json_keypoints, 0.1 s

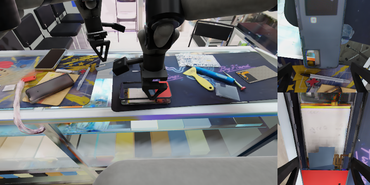R 377 17 43, 1 0 -100, 100 4 1, 75. L 548 199 58, -25 -10 -96, -89 -37 27, 89. Base. Camera 65 62 356, 68 -1 -73, -2 -100 0
{"right": {"points": [375.9, 16.2, 162.9, 329.4, 14.9, 42.6, 424.0, 18.5, 43.3]}, "left": {"points": [578.0, 211.9, 173.6, 499.4, 179.5, 73.0, 595.9, 219.4, 43.4]}, "base": [0.0, 0.0, 0.000]}

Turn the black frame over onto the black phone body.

{"right": {"points": [376.5, 15.6, 161.8, 333.4, 14.3, 41.3, 422.2, 17.6, 42.3]}, "left": {"points": [578.3, 211.5, 174.1, 499.4, 179.0, 73.5, 596.9, 219.1, 43.7]}}
